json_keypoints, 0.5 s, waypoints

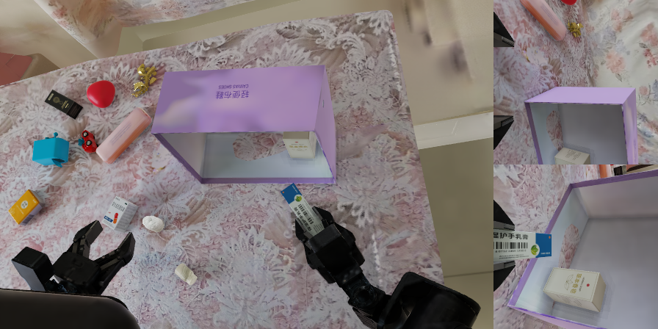R 306 -75 58, 71 54 -45, 60 -80 -2, 31. L 253 270 170, 85 -23 -47, -26 -96 0, 70. Camera 155 -198 890, 29 28 -91, 8 -96 -27
{"right": {"points": [220.2, -140.5, 111.1, 290.2, -54.8, 58.1, 321.0, -96.0, 56.9]}, "left": {"points": [150.6, 297.4, 226.7, 240.8, 226.3, 169.9, 264.5, 313.1, 170.0]}}

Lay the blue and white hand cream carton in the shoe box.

{"right": {"points": [302.6, -30.9, 104.9, 348.3, 66.6, 51.0, 365.5, 56.4, 50.9]}, "left": {"points": [150.5, 297.4, 226.5, 240.8, 226.3, 169.7, 264.3, 313.1, 169.8]}}
